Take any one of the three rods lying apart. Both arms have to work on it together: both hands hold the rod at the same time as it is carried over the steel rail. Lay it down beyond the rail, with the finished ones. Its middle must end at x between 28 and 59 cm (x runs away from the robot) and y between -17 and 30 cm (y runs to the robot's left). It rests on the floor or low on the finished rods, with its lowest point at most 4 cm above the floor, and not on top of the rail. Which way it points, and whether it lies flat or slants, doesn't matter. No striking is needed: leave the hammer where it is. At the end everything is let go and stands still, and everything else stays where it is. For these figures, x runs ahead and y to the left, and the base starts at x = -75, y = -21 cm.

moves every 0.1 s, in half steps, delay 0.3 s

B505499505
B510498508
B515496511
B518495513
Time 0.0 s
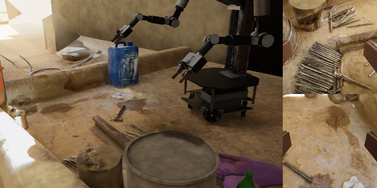C520 R436599822429565474463497593075e565564877 L544614609432568472463502593074e675567656 E500558

B519494514
B519494514
B519494515
B519494515
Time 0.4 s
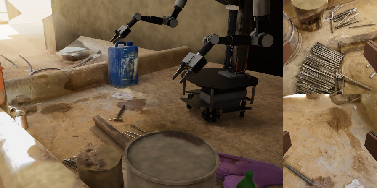C520 R433598818429565473462497592075e561564875 L544614606433568471462502592074e675567656 E500558

B519494515
B519494515
B519494515
B519494515
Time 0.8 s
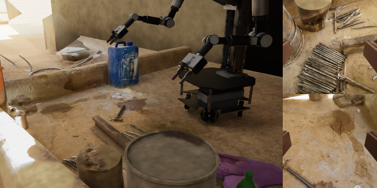C520 R427598812430565471459497591075e554564872 L543614603433568469459502591074e673567656 E500558

B519494515
B519494515
B519494514
B519494514
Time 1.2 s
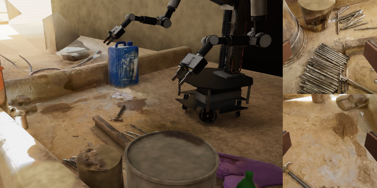C520 R421598805431565469457497590075e547564869 L543614599434568467457502590074e671567656 E500558

B519494514
B519494515
B519494515
B519494515
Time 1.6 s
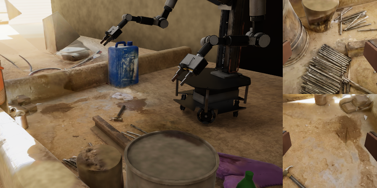C520 R416598799432565467455497589075e539564865 L543614596435568465455502589074e670567656 E500558

B519494515
B519494514
B519494514
B519494515
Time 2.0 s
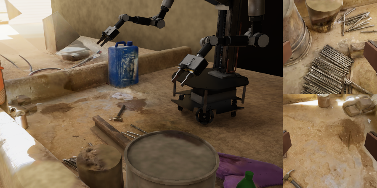C520 R411598792433565466452497588075e532564862 L543614593436568464452502588074e668567655 E500558

B519494515
B519494515
B519494515
B519494515
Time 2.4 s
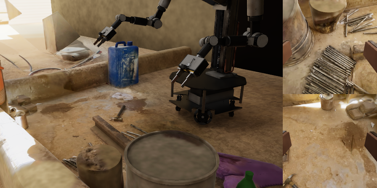C520 R406598786433565464450497587075e526564858 L543614590437568462450502587074e667567655 E500558

B519494514
B514495511
B510496507
B505497504
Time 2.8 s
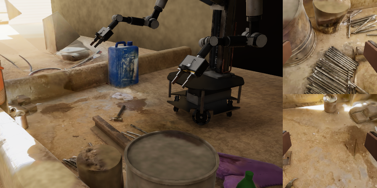C520 R401598778434565462448497585075e519564854 L543614586438568460448502585074e665567655 E500558

hold
hold
hold
hold
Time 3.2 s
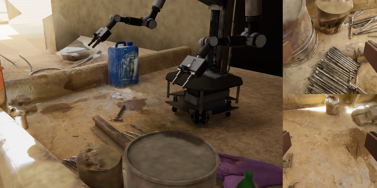C520 R398598774435565461447497585075e515564852 L543614584439568460447502585074e664567655 E500558

L493510510501502498500e494500501
L480534539504508493500e483502504
L458564580509518487500e467502507
L443590618510528480500e449502512
L434602653510536478500e437500516
L433608685512542474500e426498519
